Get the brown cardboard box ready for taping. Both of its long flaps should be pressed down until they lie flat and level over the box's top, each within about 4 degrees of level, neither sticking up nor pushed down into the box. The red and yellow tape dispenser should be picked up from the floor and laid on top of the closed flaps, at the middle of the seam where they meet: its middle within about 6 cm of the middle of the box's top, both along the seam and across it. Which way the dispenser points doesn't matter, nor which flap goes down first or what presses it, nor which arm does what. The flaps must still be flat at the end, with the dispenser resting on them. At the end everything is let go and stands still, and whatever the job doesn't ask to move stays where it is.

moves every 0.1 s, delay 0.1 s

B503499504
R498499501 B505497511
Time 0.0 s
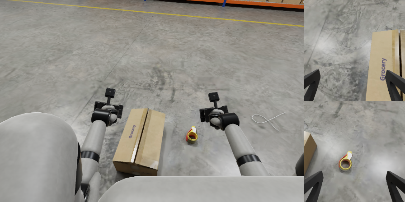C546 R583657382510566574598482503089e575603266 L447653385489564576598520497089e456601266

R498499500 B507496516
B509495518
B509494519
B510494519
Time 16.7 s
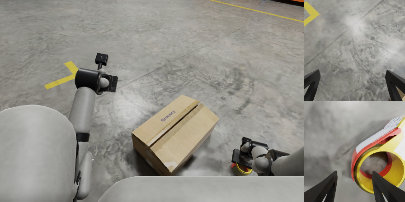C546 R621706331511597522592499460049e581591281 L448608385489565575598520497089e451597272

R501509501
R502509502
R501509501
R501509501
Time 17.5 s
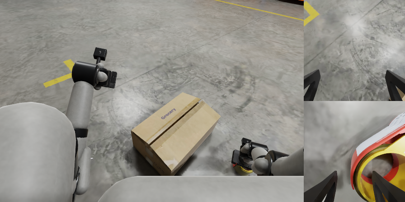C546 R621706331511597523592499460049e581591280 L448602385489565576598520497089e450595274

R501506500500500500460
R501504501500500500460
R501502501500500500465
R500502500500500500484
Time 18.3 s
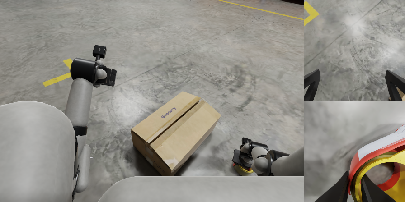C546 R621705332511597523592499460017e581591281 L448600385489565576598520497089e450594275

hold
Re498506494
Re497508492
R500501498
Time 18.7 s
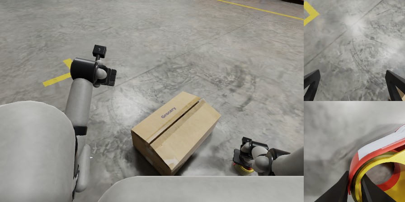C546 R622705333512596524592498460017e581591281 L448600385489565576598520497089e450594275

R498502498
hold
hold
hold
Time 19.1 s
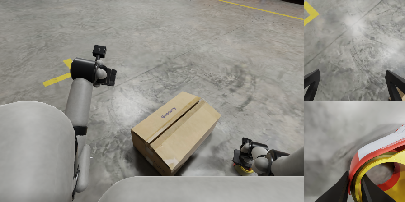C546 R622705332511597523592499460017e581588283 L448600385489565576598520497089e450594275

R496495499500504500490
R493489499500508500490
R488474504499506500490
R491462513
R490448522503498499490
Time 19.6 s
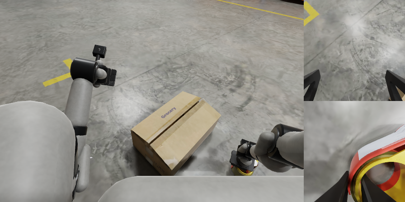C546 R613700330510598520589500454017e583575293 L448600385489565576598520497089e450594275

R493445522500497499490
R497460510501498498490
R494463508498497499490 L499498499
R493473498500497499490 L499497500
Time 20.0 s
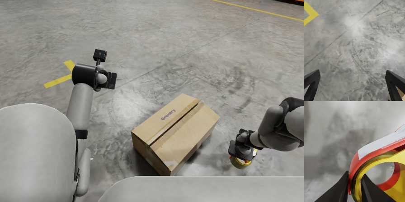C546 R612692336511597522590500456017e583565300 L446607385489564576598520497089e451596272

R488466506498496500490
R491470503502496499490 L501504499
R487464508498495500490 L500503499
R491472503501496499490 L501503499
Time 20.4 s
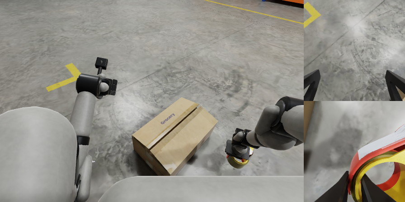C546 R608692337510597521592499460017e582566301 L446615385489564576598520497089e451598270

R494481501503498499490 L501503500
R490474504499497499490 L501504499
R490478498499497500490 L501505500
R482467511500495500490 L501506499
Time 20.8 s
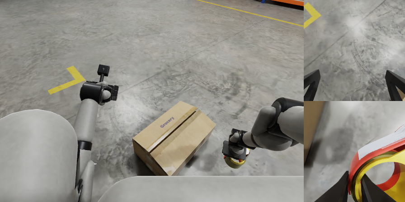C546 R603693338509597522593499464017e579566301 L447626385489564576598520497089e453600268

R487474505501497499490 L500504499
R480468509499496500490
R487475504501497499490 L500502500
R476471509501495499490 L500505499
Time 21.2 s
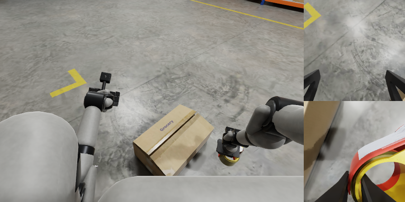C546 R596694342508597524595500468017e576566302 L446635386489564576598520497089e454601267

R468468514499494499490 L500505499
R473475510500495500490 L501504499
R475480512501496500490 L501503500
R475484510500495499490 L500505499
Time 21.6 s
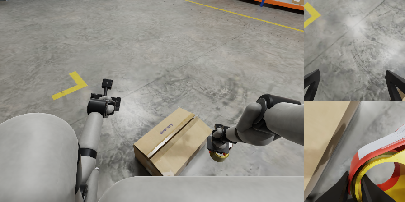C546 R584693346507597525596500474017e571566304 L446641386489564576598520497089e455602266

R472484511499495499490 L500506499
R465487515500495500490 L500506499
R463490517500495500490 L501503500
R465493515500494499490 L500502501
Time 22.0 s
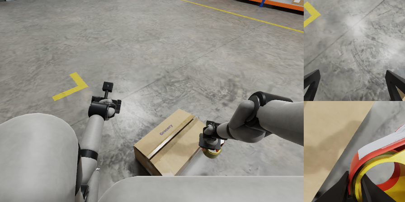C546 R572691351505597525598500479017e566566305 L446644385489564576598520497089e456602266

R467496514500494499490 L500502500
R466498513500495500490
R465500513500495500490
R465500513499495499490
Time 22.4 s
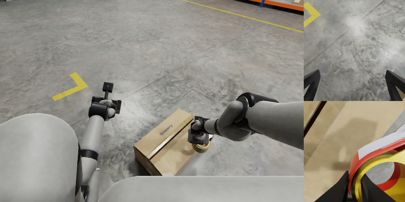C546 R560690356504597526599500485017e560568305 L446644385489564576598520497089e456602266

R465501513499495499490
R464501513500495500490
R464502512500495500490
R464503511499495500490
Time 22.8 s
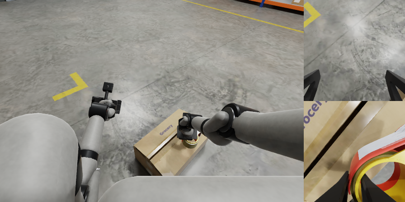C546 R545690363502597526600500492017e551577300 L446644385489564576598520497089e456602266

R466503509499496500490
R477504507500497499490e479530482 Le498508500
R482507505e485522491
R481509501
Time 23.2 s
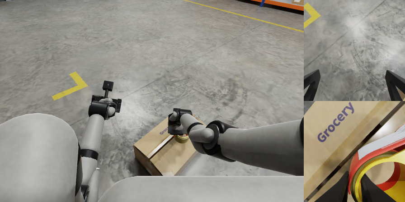C546 R535688366502597526600499495017e545582296 L447641385489564576598520497089e456602266

R484507505499499500490
R487504507 L499502500
R491503506
R493503504 L501496501
